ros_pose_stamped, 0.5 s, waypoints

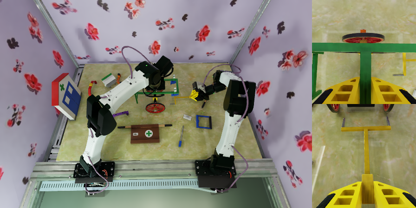R 413 -241 48, 1 79 -61, 100 2 3, 14. L 392 -5 186, 46 -2 -89, -1 -100 2, 12. Camera -106 -5 847, 50 -1 -86, -1 -100 0
right_pose: {position: {x: 0.4130, y: -0.2412, z: 0.0476}, orientation: {x: -0.624, y: -0.644, z: -0.320, w: 0.306}}
right_gripper: {position: 0.0136}
left_pose: {position: {x: 0.3925, y: -0.0048, z: 0.1865}, orientation: {x: 0.971, y: -0.004, z: 0.238, w: 0.009}}
left_gripper: {position: 0.0120}

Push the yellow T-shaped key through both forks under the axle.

right_pose: {position: {x: 0.4038, y: -0.2394, z: 0.0563}, orientation: {x: -0.622, y: -0.634, z: -0.321, w: 0.328}}
right_gripper: {position: 0.0000}
left_pose: {position: {x: 0.4024, y: -0.0024, z: 0.1860}, orientation: {x: 0.967, y: 0.007, z: 0.256, w: -0.002}}
left_gripper: {position: 0.0000}
